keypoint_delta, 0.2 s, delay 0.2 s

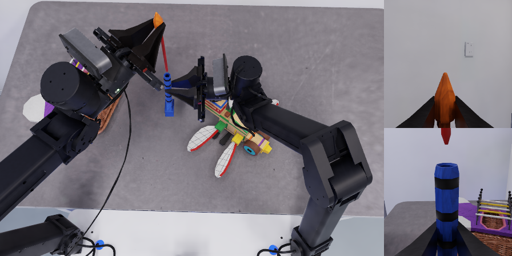R -52 599 363, -100 -1 1, 1 2 100, 16. L -60 387 359, 67 -28 69, 71 -1 -70, 15. Camera 824, 0 92 39, 100 0 0

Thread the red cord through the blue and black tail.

R499500499500500513499499481 L500500500489500511511500489
